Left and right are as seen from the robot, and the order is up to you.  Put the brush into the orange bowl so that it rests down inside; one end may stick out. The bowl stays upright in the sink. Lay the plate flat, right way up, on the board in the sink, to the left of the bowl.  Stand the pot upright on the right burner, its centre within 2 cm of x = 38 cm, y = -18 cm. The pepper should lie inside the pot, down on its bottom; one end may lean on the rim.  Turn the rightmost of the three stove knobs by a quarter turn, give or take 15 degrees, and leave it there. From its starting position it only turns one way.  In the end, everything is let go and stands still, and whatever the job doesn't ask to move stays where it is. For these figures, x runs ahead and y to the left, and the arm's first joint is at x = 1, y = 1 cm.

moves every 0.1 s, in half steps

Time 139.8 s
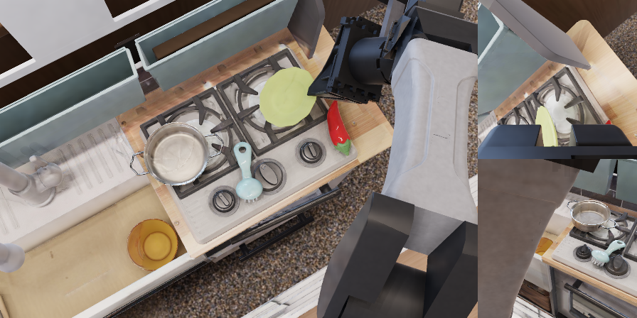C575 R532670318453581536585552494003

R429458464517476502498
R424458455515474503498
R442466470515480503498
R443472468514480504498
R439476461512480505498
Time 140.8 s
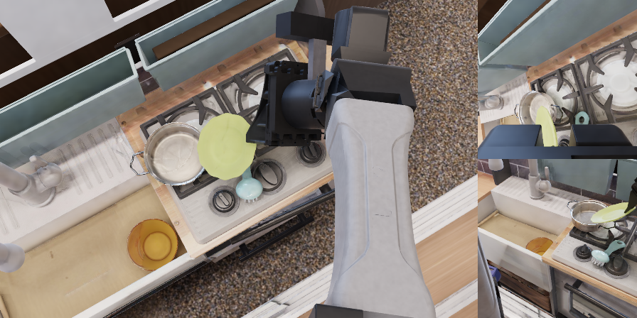C575 R509665299442577526581555518003

R439480468512482505498
R439482472512484505498
R435486474512484505498
R420488464512482505498
R435488474510488506498
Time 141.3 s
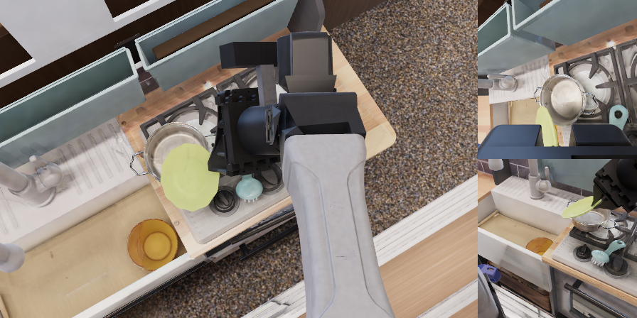C575 R496665289438576518577556530003

R437488478510490506498
R434490480510492506498
R423496472510488506498
R435494479508492507498
R438500484510496506498
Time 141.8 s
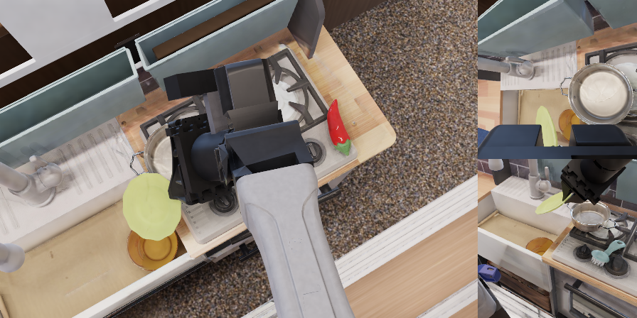C575 R484667281434574512572558538003

R437506485510498506498
R425512476509496504498
R440506488511498503498
R444512495511502503498
R441518496513506502498
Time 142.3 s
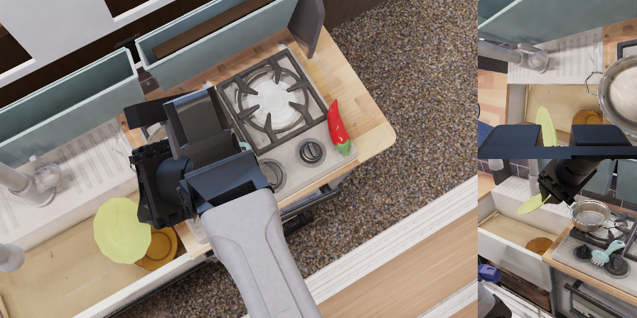C575 R473671273432573508569559542003

R431528488513504502498
R443518493511504503498
R445520503512508505498
R441528505514510504498
R431542495511510503498
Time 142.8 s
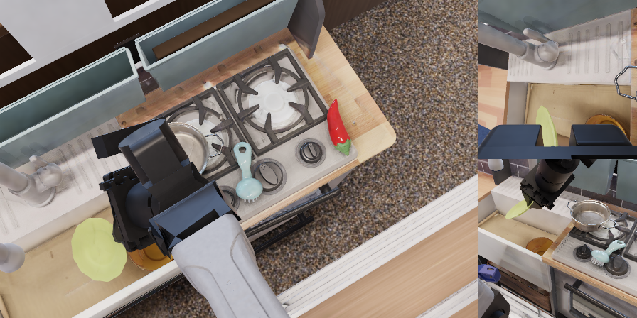C575 R464678268432573508568558545003

R443536497508508502498
R444540502506510503498
R440542504509512504498
R430550493509510504498
R442538496506510503498
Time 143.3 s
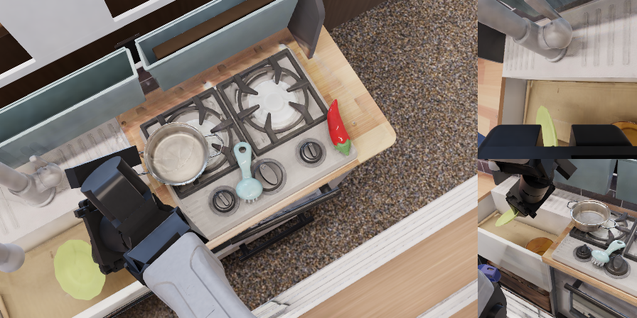C575 R454689260433574507568557546003

R442538503507512505498
R437538506508512507498
R432548497508510507498
R432556490507508505498
R434558493507510505498
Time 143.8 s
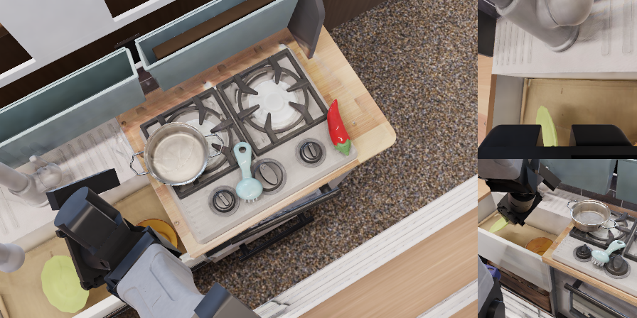C575 R445700255434575507569556546003

R446538505508510507498
R448534509508512509498
R451530514508510509498
R453532510508510509498
R466530512507508508498
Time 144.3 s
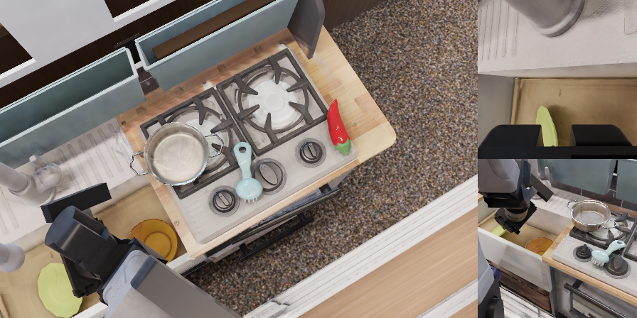C575 R440710253435575508570556545003

R471520521508508509498
R478516526508506509498
R485514522506506506498
R491518517504504503498
R496522514
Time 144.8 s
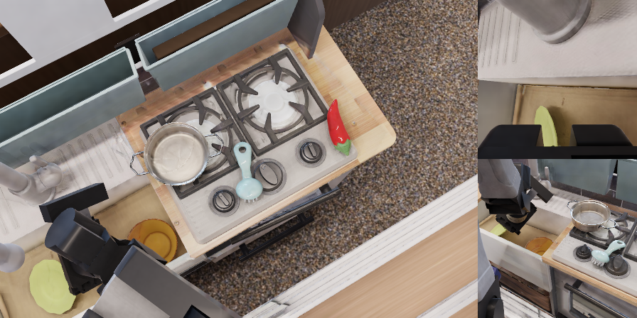C575 R437712255431571511567558546003

R501528513501506497498
R504530511501506497498
R506532510500506496497
R508528509500504496497
R508524507499504494497
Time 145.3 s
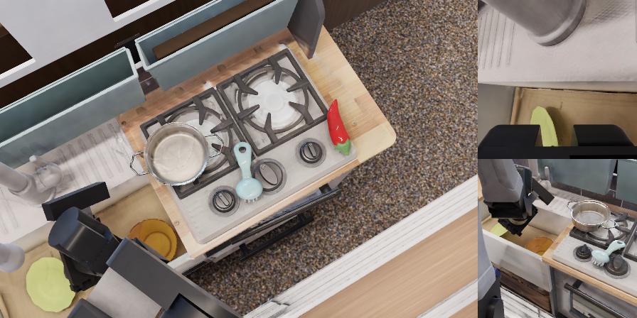C575 R436714256430570511566559546004

R510522506499504494497
R509522504501504493497
R509522504501504493497
R510522506501504493497
R511522503500504491522
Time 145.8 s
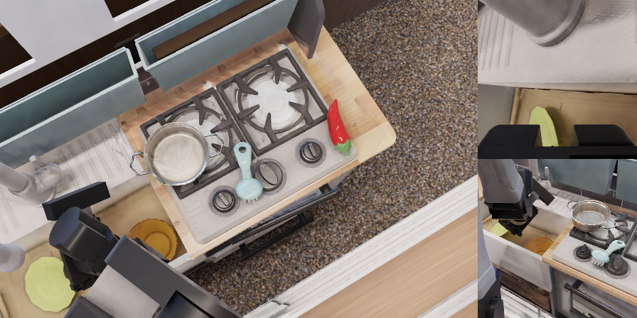C575 R436714256429570511566559546005

R511518503500504491522
R510514501499504494519
R497496504
R491488505
R490488503
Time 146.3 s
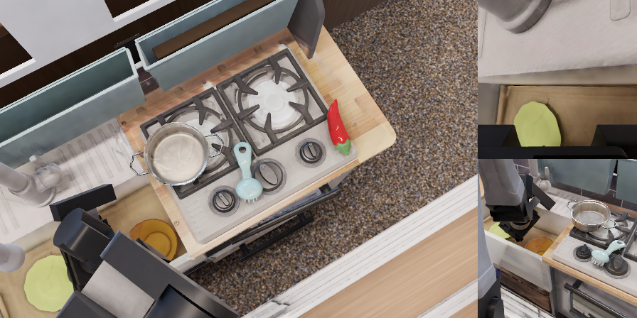C575 R439718256433574512570556545025

R490488503
R490488503
R490488503
R490488503
R491488505
R491490505
R491490505
R491490505
R493490504
R493490504
R493490504
R495492503
R497494502
hold
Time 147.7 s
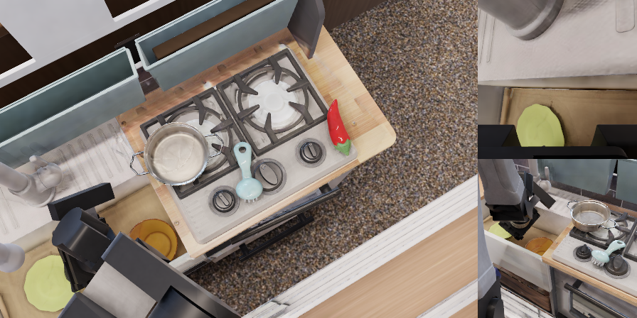C575 R438717256432572513569557545025

hold
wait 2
R514486508
R528470517
R546446520
R563436510496496493500
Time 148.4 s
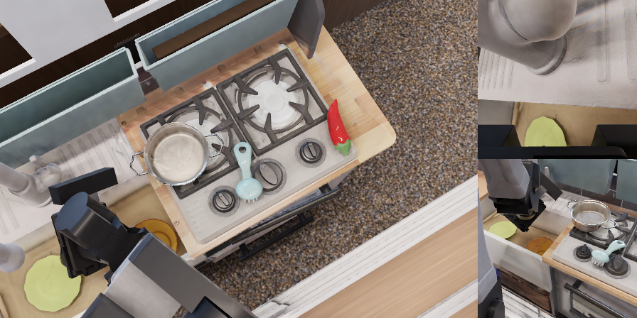C575 R438707263429567518567559545025

R580430496492492486500
R593428489489490481500
R607436491491488471500
R613440497493488463500
R613446510497488454500
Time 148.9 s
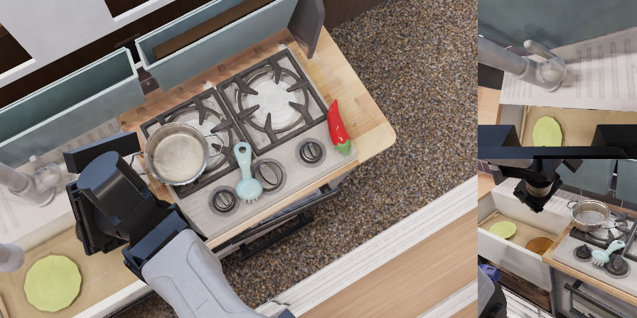C575 R452685272431569523570554547025

R616448515500490447500
R618468510498496446500
R618488503493502447500
R618502498489508447500
R590514489485506458500
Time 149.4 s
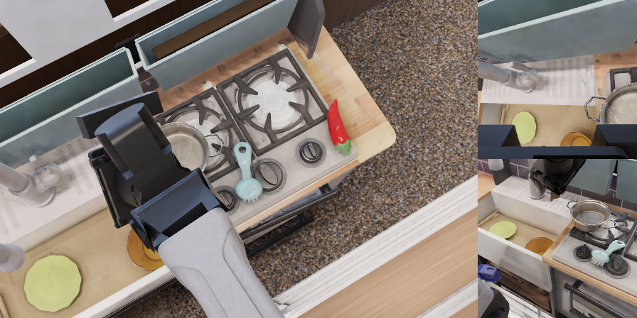C575 R468674280447580528580536547025

R587510492486514462508
R592504497486522467508
R584502499486522471505
R586500502485530474505
R585504501484534475505
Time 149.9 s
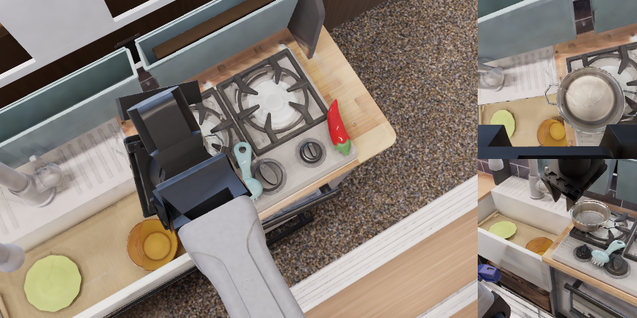C575 R480673282461587530590528535034

R593508498479542475509
R595506497477546476506
R592506497478548478510
R589506496477548479506
R563508490481534483500
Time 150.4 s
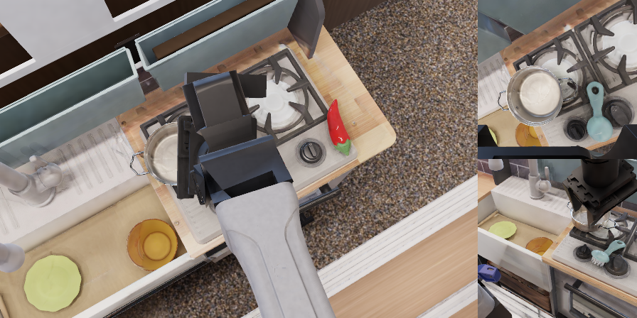C575 R498672286480593532598520503048

R558510488480532484506
R553512489480530484506
R555512492480530484505
R543514492481524486500
R532526487482516487500
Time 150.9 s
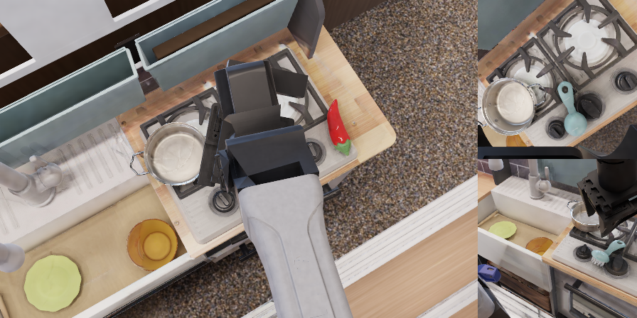C575 R506671287489594531598516485053

R525534484481512490500
R525538484481512490500
R525540484481512490500
R522542483482510489500
R522544481482510489500
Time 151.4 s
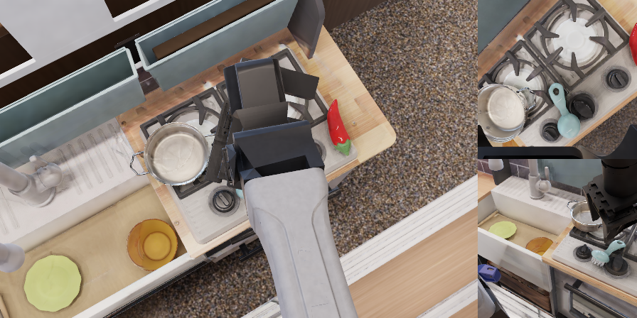C575 R508673287493595530597514479053

R522546481483508491500
R520546482483508491500
R515542482484506493500
R512538484484504493500
R510536485487502493500
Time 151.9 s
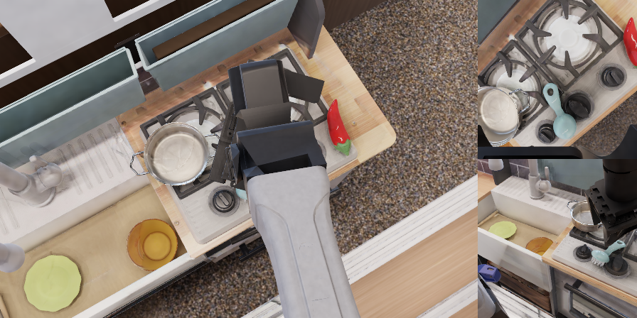C575 R510674287494596528596513476053

R510534485487502493500
R510534485487502493500
R510528485487502493500
R506518490493502495500
R504506495
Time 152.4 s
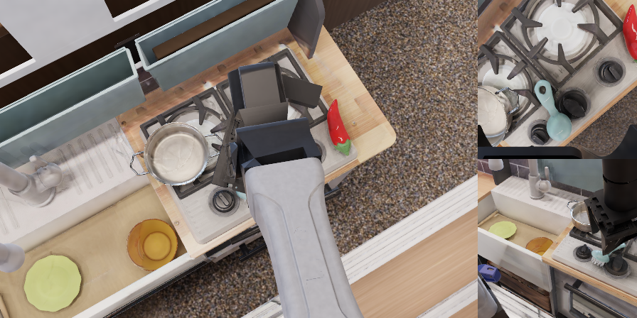C575 R511678285497597523596508475053

hold
hold
hold
R499518503490498499500
R499536507480496497500
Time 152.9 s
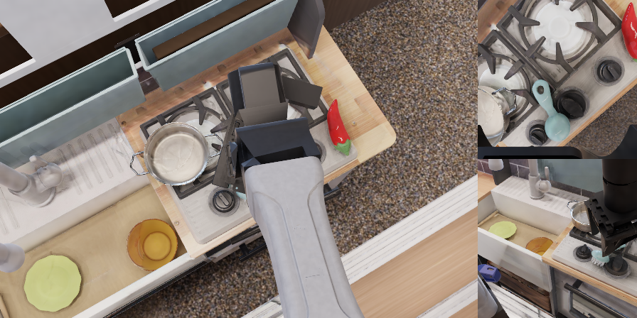C575 R511680285499598520596507474053

R499548507475496496500
R501540513477496497500
R499524519486498499500
R500520521487498498500
R500510516493496499500
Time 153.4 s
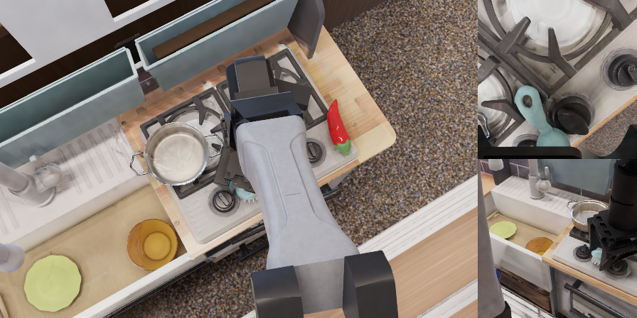C575 R512690285501600504596500473053

R498500513
R498492508
R498490508
R498490508
R498490508
R498490508500496500460
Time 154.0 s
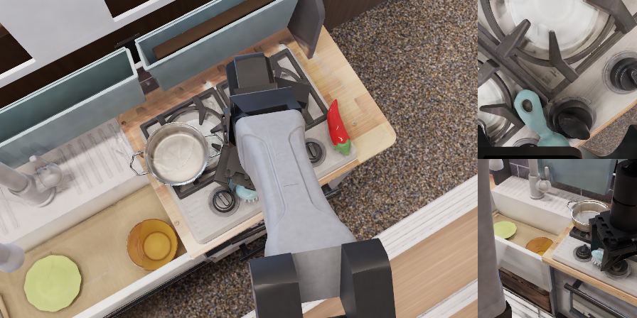C575 R512691286501600503597499474047

R497492506500498500460
R498496501498498501460
R500500496498498501465
R500500496498500501465
R499500498498500501465
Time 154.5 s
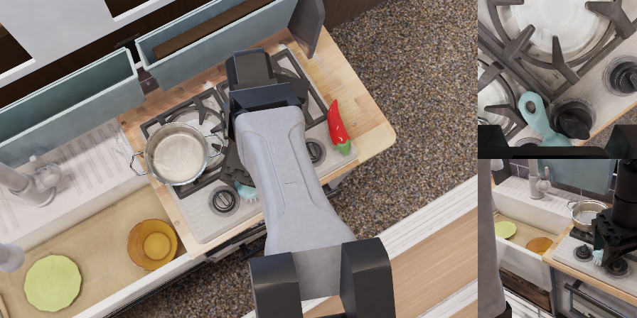C575 R512690286501600503597499475037

R497476499
R498452501
R497422504
R498400501
R499420494
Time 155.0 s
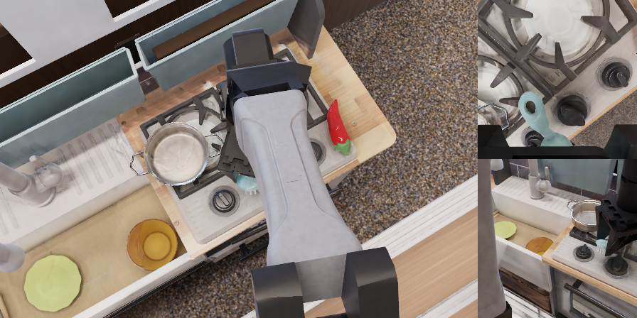C575 R511681288502600502597499475037

R500446488
R502472483
R501484486
R499486494
R499486498505500502490
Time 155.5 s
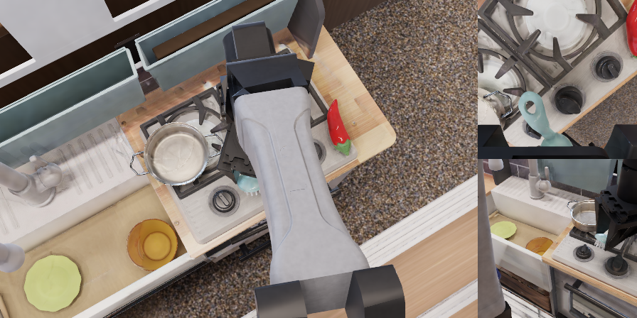C575 R512677286502600500597498475037

R497486499505500502490
R497490499
R499496498
hold
hold
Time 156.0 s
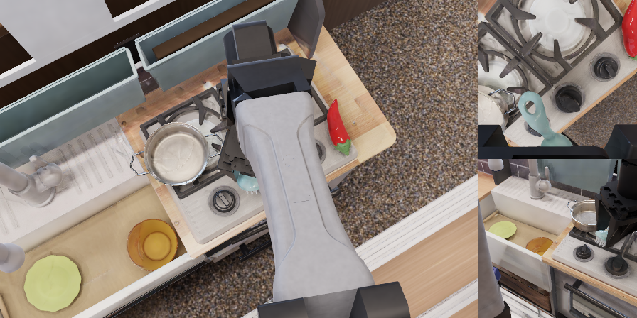C575 R512676287502600503597499475037

hold
hold
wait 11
R475502491503490498490
R452504483508480498490
R426504475513468495490
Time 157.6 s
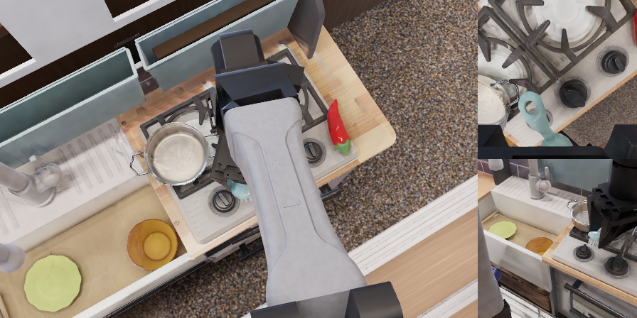C575 R508677283502600501598498482037

R415500479519464494490
R434496493520472495490
R439498497522476494490
R436500497524474494490
R443500497521478493490
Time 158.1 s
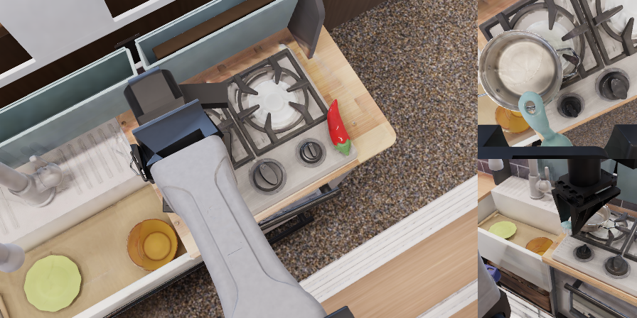C575 R493677276503600509600496507037

R433500494522474494490
R431502495522474494490
R442502498522478494490
R435512495522474494490
R435524495522472494490
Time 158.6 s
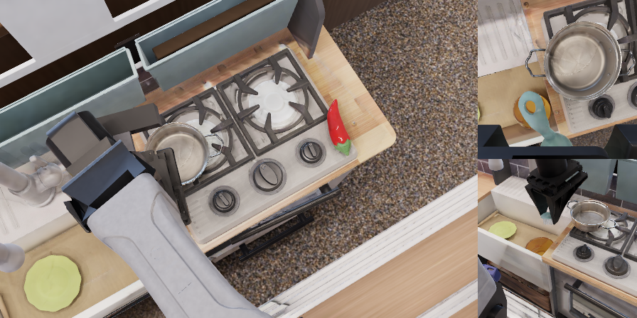C575 R481678272503598519596492527037

R447524500518478495490
R452546500518476495490
R459568505517476493490
R465576503516476491490
R467584502515476494490
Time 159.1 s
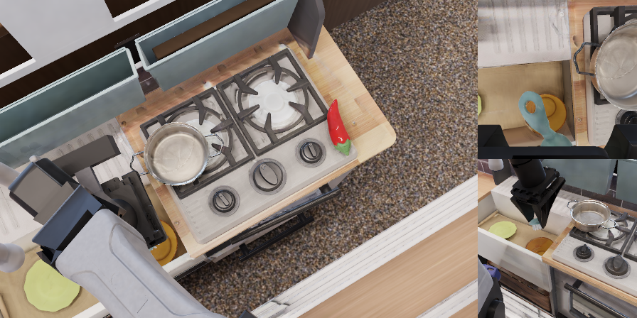C575 R474687267503597525589486543037

R471582509517480497490
R477572515516484500490
R482564517513490499490
R485554518513494502490
R486548517511496503490
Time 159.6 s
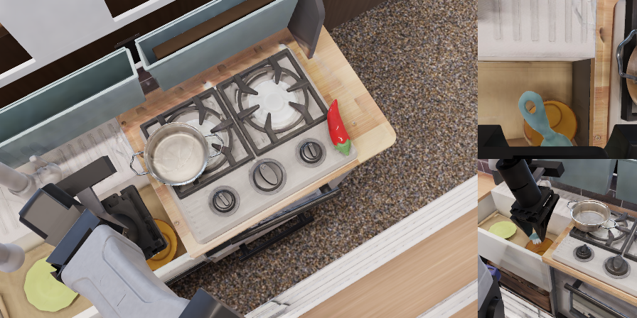C575 R473699266502596529586484548037

R491544512508496502490
R490536510507496501490
R488532511507496501490
R488530511506496499490
R490530510506498499490
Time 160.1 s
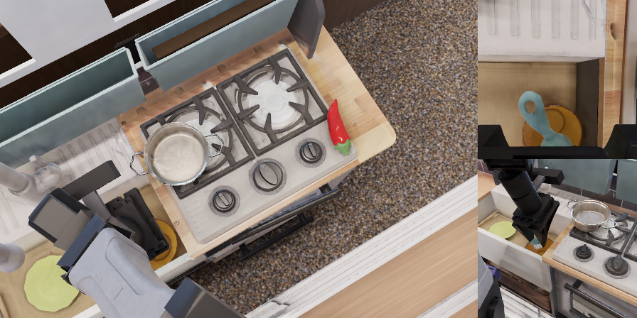C575 R473704266500595530586484549037

R493532508505498497490
R495532507
R495526507
R495520507
R495514507
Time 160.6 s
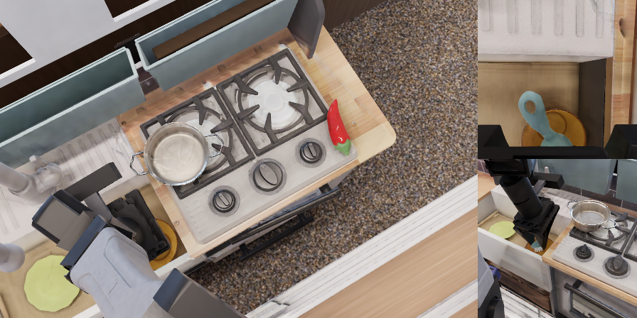C575 R472707266500595530586484549037

R495512507
R497512506
R498512505
R497510504
R497506504502498499514
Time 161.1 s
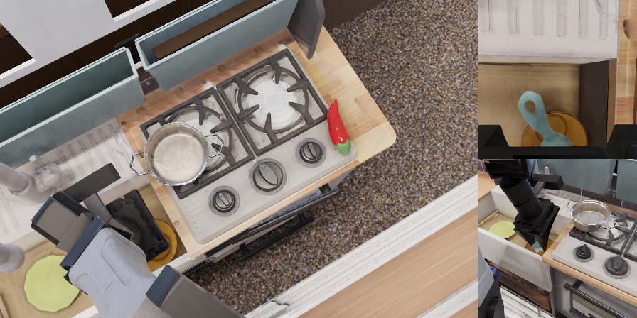C575 R472708267501595531585483549037

R497502504503498501510
R499500503500500500509
hold
hold
hold
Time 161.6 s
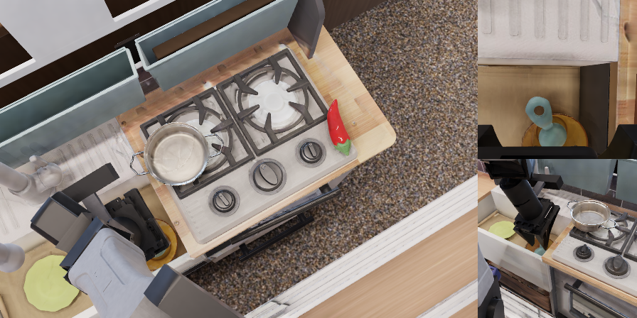C575 R472708267501595532585482549044

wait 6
R497470502
R494438506
R492402514500500504500
R489372522501500513500
R504354523501504527500
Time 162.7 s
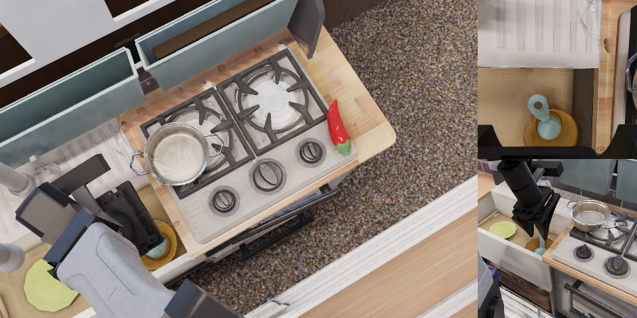C575 R471697269500595532585483549044

R522354520496508534500
R535384513497520531500
R533414509496528525500
R524442510498536522500
R519456510499544519500
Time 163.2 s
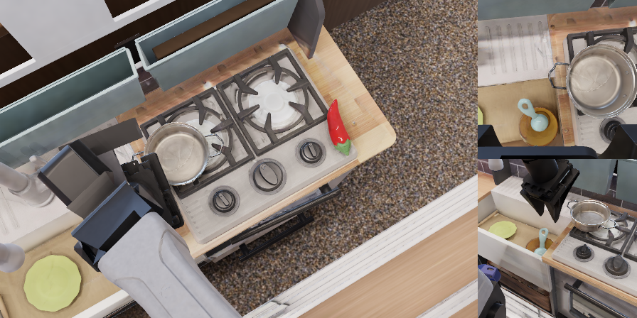C575 R478680274493594534594494535044

R516456516505550520500
R513456520507554521500
R513454527511556519496
R515456531513558515500
R519456533515558515495
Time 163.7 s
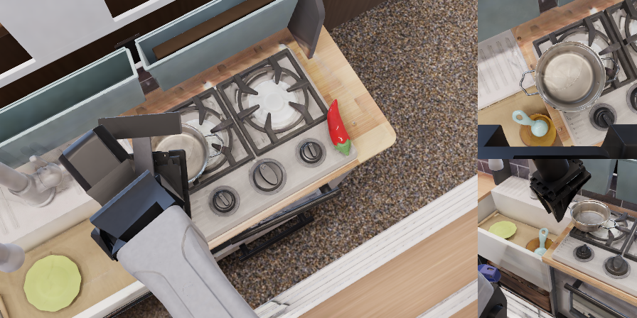C575 R481678277498593536600500506037

R521456534517560514500
R524456535517560514500
R522456536517562514500
R522456536518562513500
R522456536518562513500
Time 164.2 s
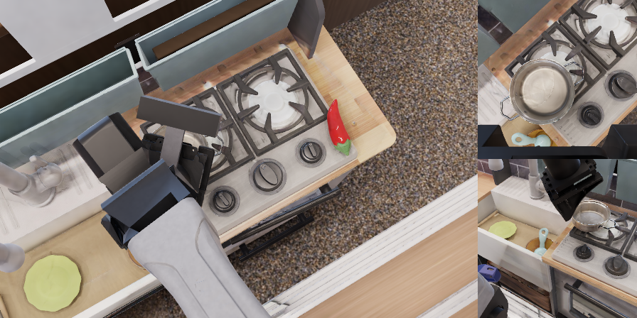C575 R486675281508591540596504473037

R525456536518560513500
R525456536518560513500
R527460535518560511496
R525464532516558512500
R519470526514546508500
